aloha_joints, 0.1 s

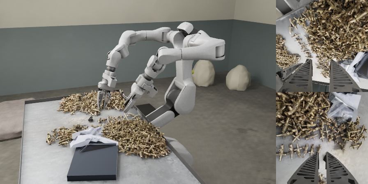R joints 7 -10 -99 -79 29 -58 43, 624 77 109, 33 15 -93, 93 9 34, 22. L joints -51 87 140 -114 70 -52 -7, 518 268 168, 41 -38 -83, 32 91 -25, 56. Camera 963 1684 804, -32 -88 -34, -94 35 0
[-0.888, 1.527, 2.450, -1.983, 1.214, -0.905, -0.124, 0.46, 0.118, -0.171, -1.729, -1.380, 0.505, -1.009, 0.746, 0.18]

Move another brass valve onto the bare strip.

[-0.888, 1.527, 2.450, -1.983, 1.214, -0.905, -0.124, 0.47, 0.149, -0.401, -1.691, -1.700, 0.523, -1.115, 0.725, 0.19]
